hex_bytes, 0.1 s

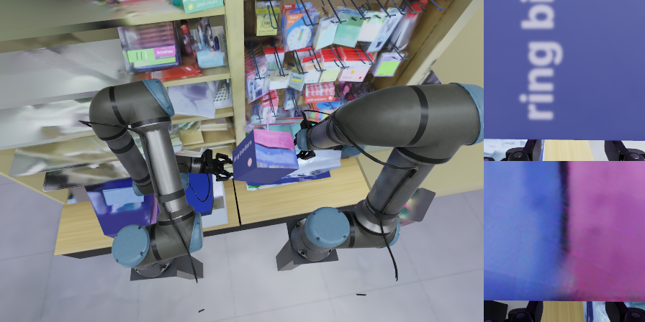R 209 969 557, -58 81 -6, -12 -1 99, 60. L -54 1080 530, 94 33 6, 7 -1 -100, 60. Camera 1804, -2 88 47, 100 2 0

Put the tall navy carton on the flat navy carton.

8468058197FD7F17EE4FF7EE80A7BF8008008004FF
